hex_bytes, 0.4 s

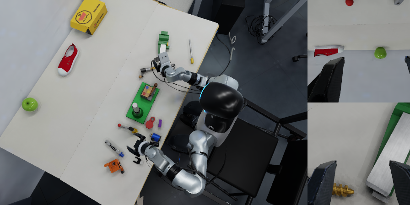R 28 1084 510, -37 55 75, 91 7 40, 49. L -103 989 57, -65 67 37, -48 2 -88, 58. Camera 1159, 0 97 24, 100 0 0

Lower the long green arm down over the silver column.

82E8E79115018D29465F08188038047FC81B7FD447
